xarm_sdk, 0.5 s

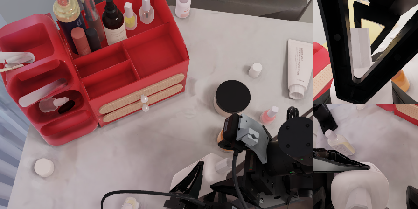R 53 -121 176, 19 76 -62, 84 -45 -30, 87. L 46 -99 149, 80 -59 -2, -53 -69 -49, 48. Camera -39 24 829, 34 -8 -94, -23 -97 0
right.set_servo_cartesian([53.1, -121.1, 176.3, -154.2, -46.5, 42.3])
right.set_gripper_position(755)
left.set_servo_cartesian([45.9, -98.8, 148.8, -92.7, -60.4, -124.1])
left.set_gripper_position(418)

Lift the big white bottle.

right.set_servo_cartesian([61.1, -142.4, 242.8, -156.1, -48.0, 47.6])
left.set_servo_cartesian([45.9, -98.3, 150.7, -92.5, -60.7, -124.3])
left.set_gripper_position(45)
